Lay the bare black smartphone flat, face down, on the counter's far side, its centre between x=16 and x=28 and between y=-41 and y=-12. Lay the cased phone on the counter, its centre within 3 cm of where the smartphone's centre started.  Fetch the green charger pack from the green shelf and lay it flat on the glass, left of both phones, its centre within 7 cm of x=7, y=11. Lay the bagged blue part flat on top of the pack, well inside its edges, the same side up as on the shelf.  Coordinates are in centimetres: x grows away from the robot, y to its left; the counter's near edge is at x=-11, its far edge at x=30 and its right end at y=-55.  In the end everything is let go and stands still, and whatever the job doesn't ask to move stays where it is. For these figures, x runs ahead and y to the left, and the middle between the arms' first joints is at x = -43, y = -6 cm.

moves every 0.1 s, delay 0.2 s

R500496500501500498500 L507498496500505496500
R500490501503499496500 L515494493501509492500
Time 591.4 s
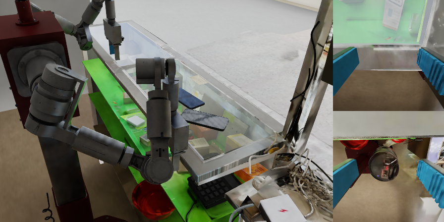C532 R496655430498600501541502409074e490626389 L431643612500600500543501410074e391613623

R499482501506499493500e505485484 L529490486501517485500e493492508
R499476501508499491500e507480480 L541487479501524478500e491495509
R507474502509500489500 L545485476502526476500
R513475506510501487500 L547484473501527476500
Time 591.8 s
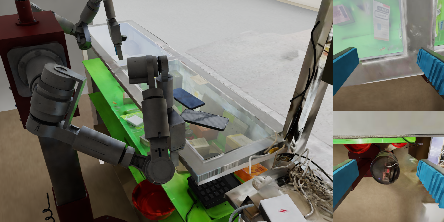C532 R495650430505600507541504409074e491623386 L440640607517599499522495403074e390613624

R526479512512503486500 L544486468501521481500
R538482516513504485500e495501487 L541489462500515485500
R544484518513506485500e493506489 L538491455500511490500
R547485519513507485500 L535492453500506494500
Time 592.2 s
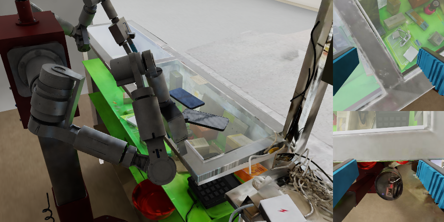C532 R504640433525594522539511409074e491620381 L459634594545589490486496401074e391615622

R547485520513506484500 L535492450500505495500
R546485520513506484500 L535492450499505496500
R539487521510509485500e493516510 L535492450499505496500
R531489523507511486500e499514522 L535491449500505496500
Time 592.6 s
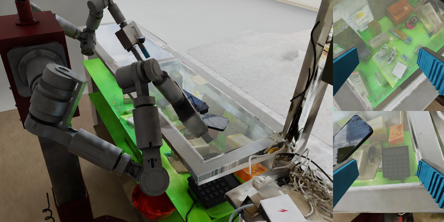C532 R525634441549579536534521408074e488624378 L473633573551585484474497404074e403615612

R515492528500515488500 L534491449500505495500
R500497532494520491500 L534491449499504495500
R493498533491522492500 L534492449499505496500
R491497535490523492500e500493590 L534492450500505496500
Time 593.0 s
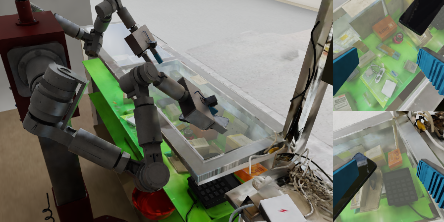C532 R535632451570567525516520403074e488628390 L488630551554582479467498406074e414612599

R490496535490522492500e488494585 L532491452500504496500
R488498534491521493500 L531492454499504496500
R492497525494515494500 L523493466499503497500
R494497517496509496500 L514494478500502498500
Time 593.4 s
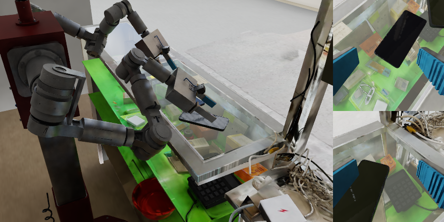C532 R533632464579560489482505402074e488625423 L502628530557578475461499408074e421607585

R497498509498504498500 L506496490
R499498504e494503507 L502497498
R500498501e496504503 L501498500
R499499502 L500498500
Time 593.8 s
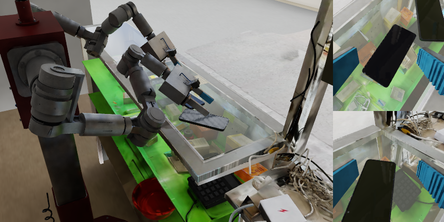C532 R531631470580555475470501405074e485622436 L507627522558577473458500409074e424604578

R500499502 L500498500
R500499502 L500498501
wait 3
R501504497499501499460 L502505499500500499476
R503508493499503497460 L504510499499500499476
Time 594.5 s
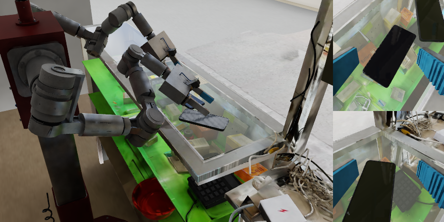C532 R531631470580555476470501405074e484623436 L507627522558577473458500409074e424604578

R505517487498505493460 L507521498499500499490
R507524482496507491461 L510530497499500498500
R507527481496507492478e486525488 L509533497499500497500
R506526483497506492500e485524489 L508533498
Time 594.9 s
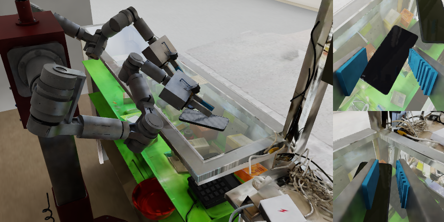C532 R533636466582549470465501406011e482627434 L510632521560575472458500409052e423608578

R503522489498504495500 L505526499
R501517495498502498500 L503517499499500499500
R501511498 L501511499
R500507499 L500508500
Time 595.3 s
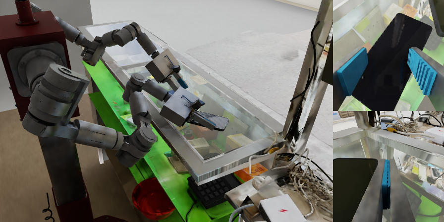C532 R535646461584539462458501409000e478635429 L513644520562573471458500409051e420615578

R500504500 L500505500
R500503500 L500503500
hold
hold
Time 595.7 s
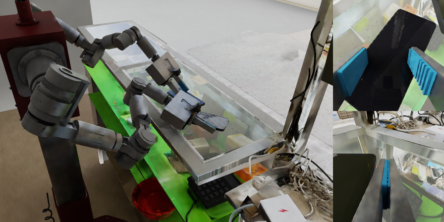C532 R535649460584539461458501409000e477636429 L513646520563572471458500409051e419617578

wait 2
L498501501
L497502502500501500500
L491502505500505500500
L486502508501508501500
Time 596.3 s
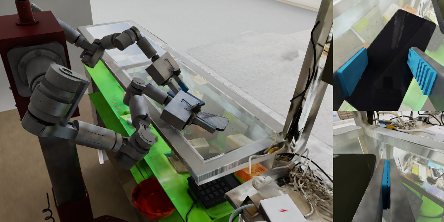C532 R535649460584538461458501409000e477636429 L513646520563572471458500409051e419618579

L481502510501512501500
L475502510500515500500e487511521
L472503508500518500500e487511520
L471502504500520501500
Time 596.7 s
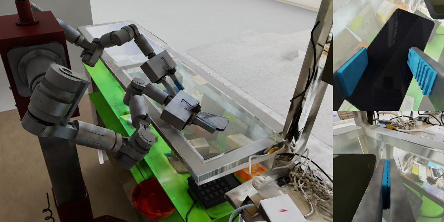C532 R535649460584538461458501409000e477636429 L506646523558572462445500417051e416619586

L471501501500521501500
L470502499501522500500
L470502496500523500500
L471502495500523501500
